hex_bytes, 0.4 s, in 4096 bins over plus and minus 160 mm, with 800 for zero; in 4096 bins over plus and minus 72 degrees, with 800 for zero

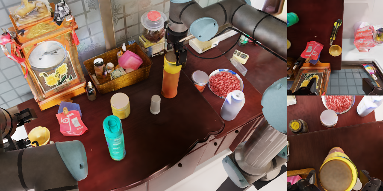R 124 872 749, 0 100 0, 34 0 -94, 87. L -365 692 344, -23 88 41, -88 0 -48, 88. Camera 1118, 0 84 54, 100 0 0

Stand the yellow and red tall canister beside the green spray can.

8067FE86A800800800011800800800800800800007
